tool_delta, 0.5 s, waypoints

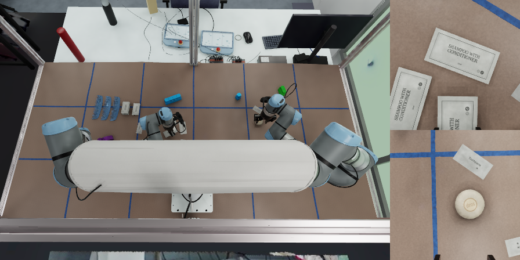R 459 1424 589, 0 100 0, 100 0 -4, 58. L -157 1530 556, 0 100 0, 48 0 -88, 46. Camera 1564, 1 94 35, 100 -1 0

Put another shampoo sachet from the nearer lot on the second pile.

R500500500500500500499 L498498487500500500479
